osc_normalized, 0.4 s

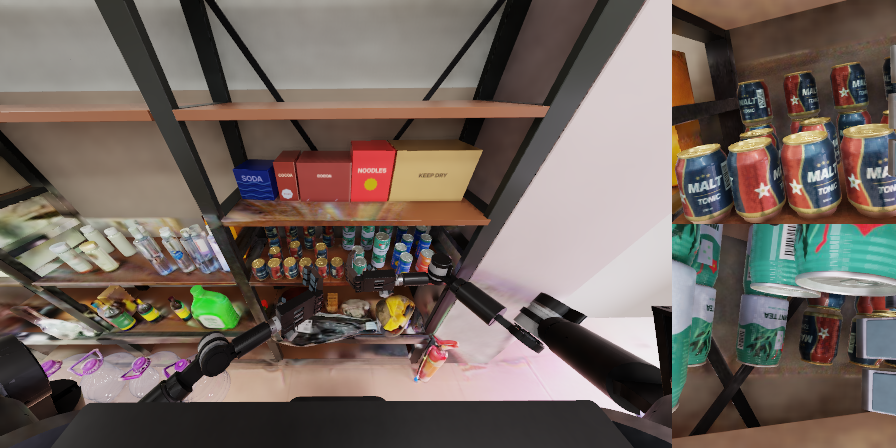R 623 -115 74, 100 4 2, 4 -83 -55, 57, tips -109 -57 137, -129 -135 132, -93 -142 137, -69 -160 129. L 472 179 88, 75 65 -12, 62 -63 46, 86, tips -110 52 140, -137 148 138, -114 170 136, -87 187 128. Base. Camera 37 1 720, 81 0 -58, 0 -100 -1

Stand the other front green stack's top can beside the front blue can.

[-0.001, -0.013, -0.007, 0.002, 0.017, -0.002, -0.40, -0.005, 0.019, 0.010, -0.038, -0.052, 0.044, -0.112, -0.142, 0.004, -0.103, -0.142, 0.007, 0.000, 0.000, 0.000, 0.000, 0.000, 0.000, -0.49, 0.000, 0.000, 0.000, 0.000, 0.000, 0.000, 0.000, 0.000, 0.000, 0.000, 0.000, 0.000, 0.000, 0.000, 0.000]
